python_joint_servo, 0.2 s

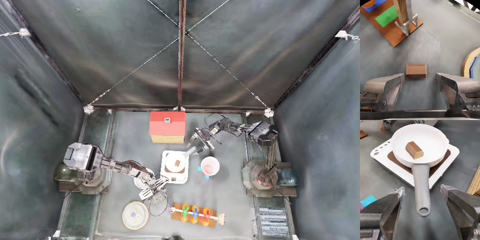R joints -48 23 30 78 68 -140, 145 -78 70, -55 72 -43, 80 60 0, 50. L joints -4 11 38 -50 30 89, -115 97 19, -42 -28 -86, -59 81 2, 55. Camera -226 7 1233, 43 -1 -90, 2 -100 2
right.servo_j([-0.836, 0.407, 0.526, 1.366, 1.180, -2.451])
right.gripper.move(0.050)
left.servo_j([-0.078, 0.191, 0.666, -0.864, 0.519, 1.551])
left.gripper.move(0.055)

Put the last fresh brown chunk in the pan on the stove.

left.servo_j([-0.084, 0.210, 0.647, -0.891, 0.503, 1.583])
left.gripper.move(0.056)
